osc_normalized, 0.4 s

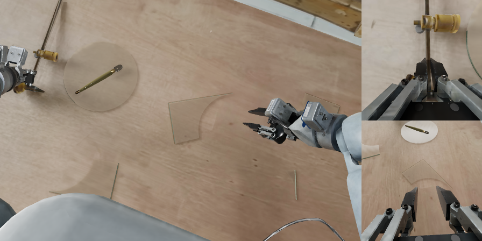R 412 -57 206, 6 69 -72, 100 -8 1, 32. L 361 572 31, 44 8 -89, 17 -99 0, 7. Camera 111 4 1199, 23 9 -97, 37 -93 0

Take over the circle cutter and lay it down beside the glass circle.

[0.000, 0.000, 0.000, 0.000, 0.000, 0.000, 0.36, 0.004, 0.002, 0.003, 0.003, -0.012, 0.000, 0.51]
